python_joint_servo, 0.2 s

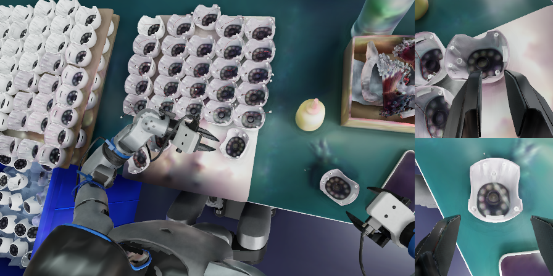R joints 5 -85 30 43 66 -37 81, 160 -350 64, 35 59 -72, 85 -52 -1, 65. L joints -46 45 -40 -11 -13 21 -67, 239 -10 68, -11 -77 -63, -93 30 -20, 20. Camera 168 -186 709, 12 29 -95, 17 -95 -27
right.servo_j([0.093, -1.483, 0.523, 0.745, 1.151, -0.646, 1.410])
right.gripper.move(0.065)
left.servo_j([-0.797, 0.793, -0.690, -0.196, -0.227, 0.361, -1.170])
left.gripper.move(0.020)

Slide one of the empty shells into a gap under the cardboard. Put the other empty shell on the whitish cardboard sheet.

right.servo_j([0.084, -1.470, 0.531, 0.725, 1.137, -0.643, 1.380])
right.gripper.move(0.082)
left.servo_j([-0.760, 0.783, -0.712, -0.255, -0.207, 0.396, -1.128])
